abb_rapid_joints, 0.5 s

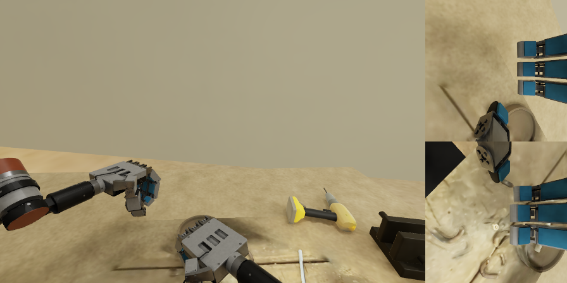R joints 151 -104 3 84 -15 -58 -109, 461 40 44, -1 -5 -100, -99 -13 2, 11, tips -98 -68 134, -90 -98 127, -58 -102 112, -33 -117 107. L joints -159 -58 -35 96 -29 -39 143, 636 214 129, 0 1 -100, 100 4 0, 29, tips -101 67 135, -96 110 132, -68 123 129, -39 134 121. Torso joints 513. Base. Camera 113 0 545, 94 0 -35, 0 -100 0
T_ROB_R: MoveAbsJ [151.1,-104.5,2.8,84.5,-14.9,-58.0,-109.3], vmax, fine, tool0;
T_ROB_R: g_MoveTo 10.6;
T_ROB_R: Set_thumb [-98.0,-68.4,134.0];
T_ROB_R: Set_index [-90.3,-97.9,126.9];
T_ROB_R: Set_middle [-57.8,-101.7,111.8];
T_ROB_R: Set_ring [-32.7,-116.6,106.9];
T_ROB_L: MoveAbsJ [-158.9,-57.9,-34.9,95.7,-29.3,-39.4,142.9], vmax, fine, tool0;
T_ROB_L: g_MoveTo 29.5;
T_ROB_L: Set_thumb [-100.6,67.0,134.6];
T_ROB_L: Set_index [-95.6,109.7,132.2];
T_ROB_L: Set_middle [-67.9,122.7,129.0];
T_ROB_L: Set_ring [-39.5,133.7,121.1];
Set_torso [513.2];
Set_base [0.0,0.0,0.0];

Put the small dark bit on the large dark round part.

T_ROB_R: MoveAbsJ [153.8,-105.6,4.1,81.3,-13.1,-57.7,-109.4], vmax, fine, tool0;
T_ROB_R: g_MoveTo 10.0;
T_ROB_R: Set_thumb [-98.4,-68.1,134.2];
T_ROB_R: Set_index [-90.5,-98.1,127.1];
T_ROB_R: Set_middle [-57.9,-101.7,111.9];
T_ROB_R: Set_ring [-32.7,-116.7,107.0];
T_ROB_L: g_MoveTo 31.6;
T_ROB_L: Set_thumb [-100.5,67.4,134.4];
T_ROB_L: Set_index [-95.5,109.5,132.1];
T_ROB_L: Set_middle [-67.8,122.6,129.0];
T_ROB_L: Set_ring [-39.4,133.6,121.0];
